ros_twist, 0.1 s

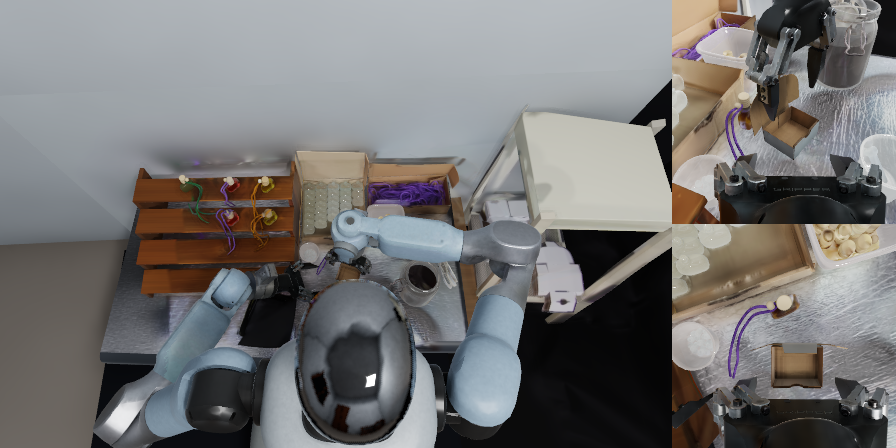R 363 0 84, 1 1 -100, -29 -96 -1, 86. L 335 77 72, 29 -74 -61, -93 -36 0, 80. Camera -33 16 1281, 41 2 -91, 3 -100 -1

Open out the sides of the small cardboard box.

right_twist: {linear: {x: -0.003, y: 0.004, z: -0.115}, angular: {x: -0.04, y: 0.03, z: -0.01}}
right_gripper: {position: 0.080}
left_twist: {linear: {x: 0.000, y: 0.000, z: 0.000}, angular: {x: 0.00, y: 0.00, z: 0.00}}
left_gripper: {position: 0.080}
